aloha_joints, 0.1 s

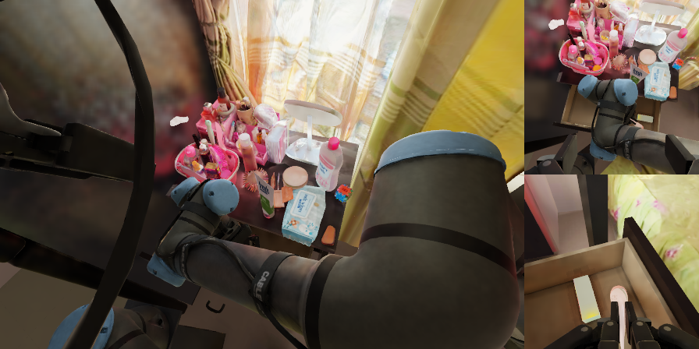R joints -15 -136 -75 -101 102 -169, 211 124 -5, -38 -58 -72, -86 52 3, 10. L joints -113 -49 -94 -105 99 -20, 174 211 512, 42 -1 -91, -2 -100 0, 88. Camera 57 11 696, 56 18 -81, 18 -98 -10
[-1.970, -0.859, -1.642, -1.831, 1.731, -0.357, 1.00, -0.255, -2.374, -1.303, -1.754, 1.776, -2.952, 0.11]

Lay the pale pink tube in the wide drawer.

[-1.970, -0.859, -1.642, -1.831, 1.731, -0.357, 1.00, -0.237, -2.402, -1.312, -1.789, 1.774, -2.923, 0.00]
